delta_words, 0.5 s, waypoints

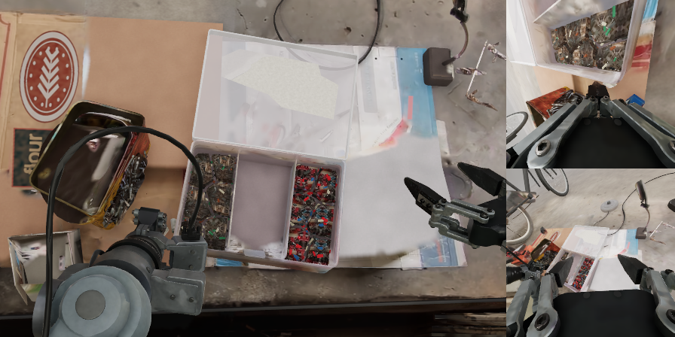R 261 623 215, -42 59 69, 91 26 33, 83. L -69 827 210, 11 83 55, -8 56 -82, 0. Camera 849, 7 94 33, 100 -8 0

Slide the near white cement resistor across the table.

R right 0 close 1 L right 2 down 6 away 1 tipaway 0
